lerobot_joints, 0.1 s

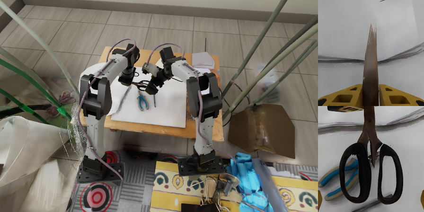R joints 16 112 85 -38 -33 -44, 413 -18 123, 19 63 -75, 93 -36 -6, 93. L joints -20 126 110 -63 -14 -91, 457 111 98, 25 18 -95, 93 -31 19, 13. Camera -189 -33 878, 52 -2 -85, -6 -100 -1
{"right_j1.pos": 15.7, "right_j2.pos": 111.7, "right_j3.pos": 85.2, "right_j4.pos": -38.2, "right_j5.pos": -33.3, "right_j6.pos": -44.4, "right_grip.pos": 99, "left_j1.pos": -19.8, "left_j2.pos": 126.0, "left_j3.pos": 109.7, "left_j4.pos": -63.3, "left_j5.pos": -14.4, "left_j6.pos": -91.1, "left_grip.pos": 14}

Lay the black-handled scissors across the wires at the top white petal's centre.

{"right_j1.pos": 11.3, "right_j2.pos": 96.5, "right_j3.pos": 78.8, "right_j4.pos": -43.2, "right_j5.pos": -28.4, "right_j6.pos": -37.0, "right_grip.pos": 100, "left_j1.pos": -11.2, "left_j2.pos": 126.1, "left_j3.pos": 109.0, "left_j4.pos": -60.2, "left_j5.pos": -13.6, "left_j6.pos": -86.5, "left_grip.pos": 0}
